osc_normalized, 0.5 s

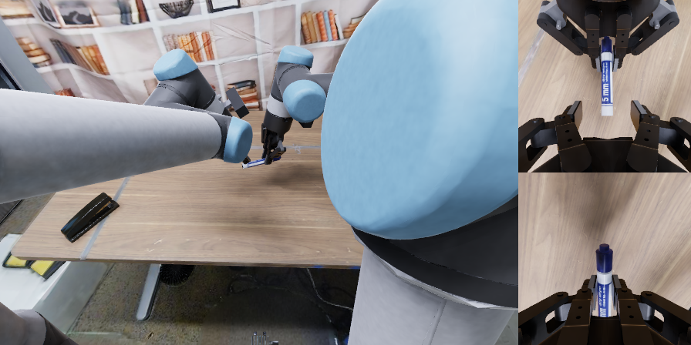R 564 8 138, -8 21 -97, -94 -35 0, 16. L 539 80 178, 15 -40 -90, -94 -35 0, 53. Camera 28 17 633, 69 2 -73, 2 -100 -1

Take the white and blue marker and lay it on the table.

[0.000, 0.000, 0.000, 0.000, 0.000, 0.000, 1.00, 0.033, -0.089, -0.200, -0.003, -0.003, -0.001, 0.06]
